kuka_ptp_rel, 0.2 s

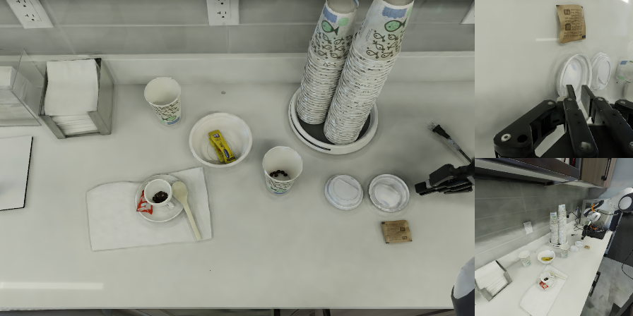R joints -32 57 0 -69 33 92 -51, 597 -202 59, -13 70 -70, -10 69 71, 16. Camera 204 157 893, 44 7 -89, 14 -99 -1

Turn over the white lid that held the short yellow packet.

PTP_REL {A1 0.05, A2 -0.25, A3 -0.10, A4 -0.45, A5 0.12, A6 0.34, A7 -0.28}
GRIP(16.5)
